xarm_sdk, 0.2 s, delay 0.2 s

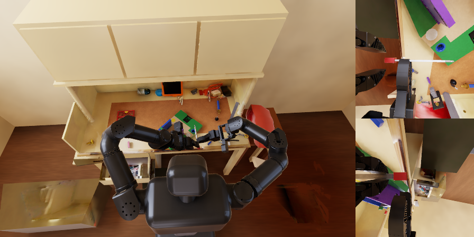R 424 -122 78, 4 82 -57, -16 57 81, 12. L 369 -90 105, 15 -57 -81, -3 -82 58, 36. Camera -165 36 1249, 55 -2 -83, -5 -100 -1
right.set_servo_cartesian([424.1, -121.6, 77.9, 125.4, 8.8, -176.3])
right.set_gripper_position(106)
left.set_servo_cartesian([369.0, -90.2, 105.5, 144.5, -8.0, 3.8])
left.set_gripper_position(321)

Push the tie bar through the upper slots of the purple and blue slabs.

right.set_servo_cartesian([423.8, -121.7, 77.7, 125.4, 8.7, -176.2])
right.set_gripper_position(0)
left.set_servo_cartesian([374.5, -107.6, 80.5, 144.3, -8.3, 3.4])
left.set_gripper_position(324)
